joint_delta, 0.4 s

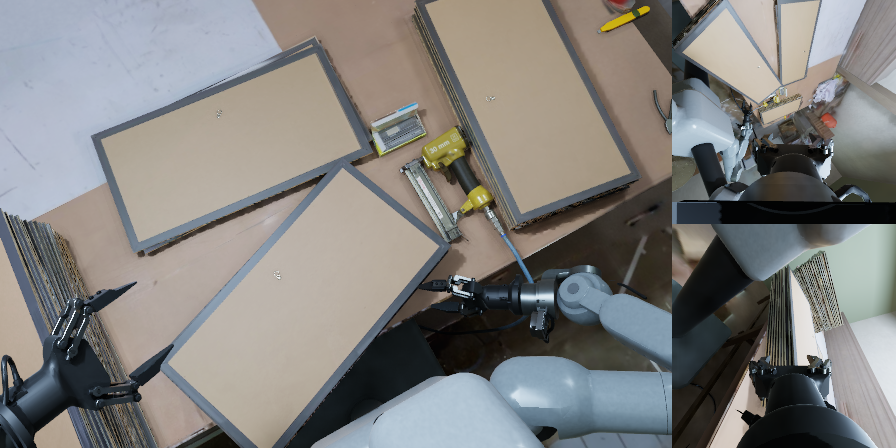R joints -10 -38 -75 134 -35 36 20, 220 -210 104, 47 76 -45, 49 20 85, 89. L joints 45 52 -37 -85 75 6 -86, 335 189 643, 27 -81 -52, 87 -2 49, 89. Camera 178 29 1363, 21 -11 -97, -47 -88 0

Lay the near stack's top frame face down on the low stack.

R506604472481514412480500
